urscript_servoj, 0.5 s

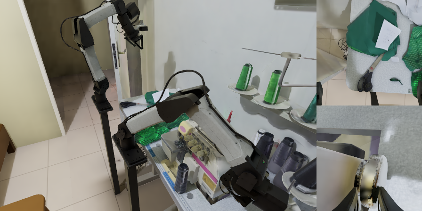R joints -67 140 104 -62 -37 -71, 263 -573 83, 51 34 -79, 13 -94 -32, 23. L joints 14 78 98 -84 7 11, 278 269 396, 45 -1 -89, 2 -100 2, 98. Camera -180 -806 659, 42 75 -51, 87 -49 0
servoj([-1.1627, 2.4475, 1.8226, -1.0844, -0.6448, -1.2434]) # right
rq_move(194) # right
servoj([0.2405, 1.3619, 1.7104, -1.4670, 0.1149, 0.1884]) # left
rq_move(0) # left

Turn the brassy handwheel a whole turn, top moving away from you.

servoj([-1.1179, 2.4712, 1.9055, -1.1488, -0.5156, -1.1718]) # right
rq_move(241) # right
